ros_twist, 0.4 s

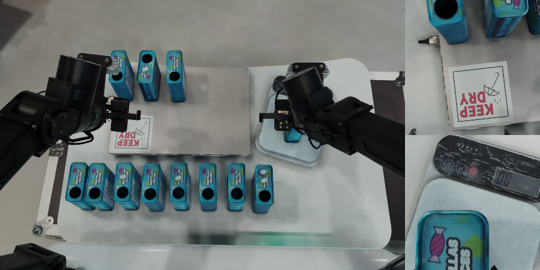R 343 -159 112, 50 0 -86, 0 -100 0, 41. L 312 224 180, 46 -4 -89, -10 -100 -1, 51. Camera 0 1 872, 36 5 -93, 3 -100 -4

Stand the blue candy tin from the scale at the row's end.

right_twist: {linear: {x: -0.003, y: -0.001, z: 0.017}, angular: {x: 0.00, y: 0.00, z: 0.00}}
right_gripper: {position: 0.023}
left_twist: {linear: {x: 0.013, y: -0.016, z: -0.003}, angular: {x: 0.00, y: 0.00, z: 0.02}}
left_gripper: {position: 0.051}
